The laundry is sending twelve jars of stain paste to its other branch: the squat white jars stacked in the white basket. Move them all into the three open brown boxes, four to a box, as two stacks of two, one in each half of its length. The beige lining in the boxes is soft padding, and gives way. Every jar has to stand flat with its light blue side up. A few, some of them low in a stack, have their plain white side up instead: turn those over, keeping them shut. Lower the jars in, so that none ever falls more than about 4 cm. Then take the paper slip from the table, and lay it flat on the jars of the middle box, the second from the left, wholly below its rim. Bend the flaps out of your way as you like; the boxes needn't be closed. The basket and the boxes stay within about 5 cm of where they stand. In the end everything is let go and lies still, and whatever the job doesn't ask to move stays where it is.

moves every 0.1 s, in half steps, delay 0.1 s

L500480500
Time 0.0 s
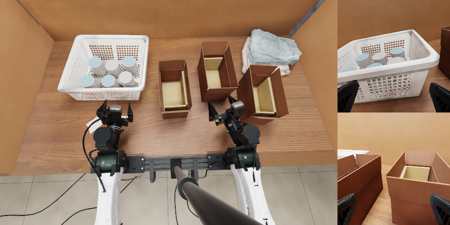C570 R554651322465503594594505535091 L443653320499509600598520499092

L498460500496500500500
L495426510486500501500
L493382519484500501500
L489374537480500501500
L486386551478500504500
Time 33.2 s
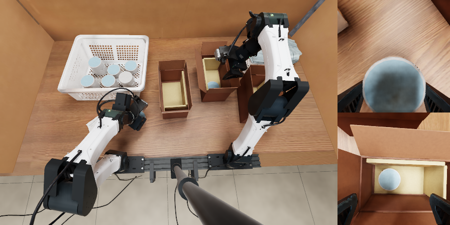C570 R558648356460592502492495600090 L460688313519593531582502443072

R490496503499504512500 L512500495502504494490
R490496503499504512500 L512500495502504494490
R490496501497504512500 L512500495502504494490
R490496501497504512500 L512498497502504494490
R490496503499504512500 L514498497504504494490
R490496503499504512500 L512498497504504494490
R490496503499504512500 L512498497504504494490
R490496501497504512500 L512498497504504494490
R490496501497504512500 L512498497504504494490
R490496503499504512500 L512498497504504494490
R490496503499504512500 L512496497504504494490
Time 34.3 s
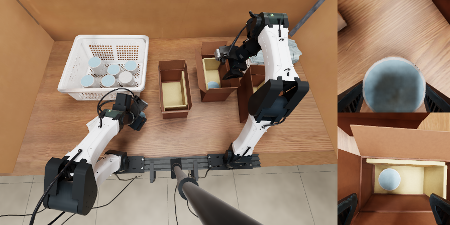C570 R558648356460592502492495600090 L461689312520593530582501442072

R490496503499504512500 L510494499504504496490
R490496501497504512500 L506494500
R490496501497504512500 L504494502
R490496503499504512500 L502494502
R490496503499504512500 L502496502
R490496503499504512500 L502496502
R490496501497504512500 L502496502
R490496501497504512500 L502496502
R490496503499504512500 L502496502
R490496503499504512500 L502496500
R490496503499504512500 L502496500
R490496501497504512500 L502496502
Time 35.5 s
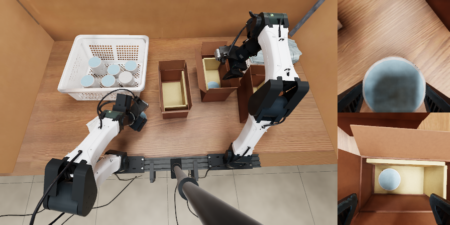C570 R558648356460592502492495600090 L462689312522593530581500441072

R490496501497504512500
R490496503499504512500
R470490504497506508500 L503486510506500500520
R452486505494510506500 L503474518510500499520
R428478507494514502500 L503448518514500497517
R412472506496518498500 L503426516514500497500
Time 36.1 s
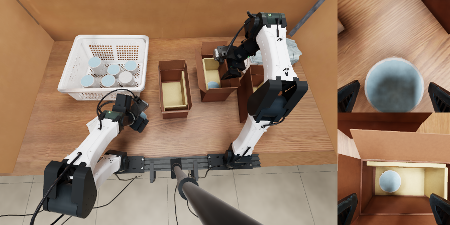C570 R554647356461592501493496600090 L462687312523592532581501441090

R414472506494520496500 L501404514512500497500
R424476503494524496500 L497394516512498499500
R440480506494524498500 L495404514510498499500
R444486500492524499500 L492408527508494499500
R442486500494522498500 L489408537506492500500
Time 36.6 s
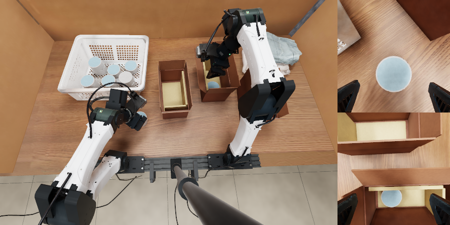C570 R540645356466594501499499600090 L462672312524591535581502441090

R440486498496520498500 L487410543506490500500
R435484495498520498500 L483416549504488500500
R435482493498522498500 L480420552502488500500
R439480492498522500500 L480426552500488500500
R431476491502524502500 L476430558500486500500
